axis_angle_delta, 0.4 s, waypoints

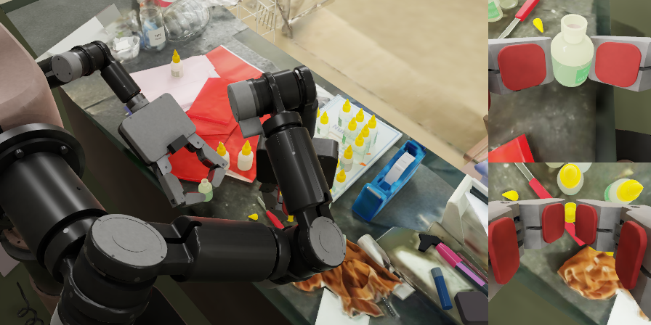R 431 -289 66, 10 8 -99, 63 -78 0, 12. L 335 -136 41, 12 -80 -58, -99 -15 1, 0. Camera -62 -719 986, 42 50 -76, 76 -64 0

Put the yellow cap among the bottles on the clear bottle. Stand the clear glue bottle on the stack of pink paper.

right position: -0.5 0.7 1.6; rotation: 0.51 0.07 -0.86 0.7; gripper: 1.2
left position: 0.0 0.0 0.7; rotation: -0.50 -0.83 -0.23 0.4
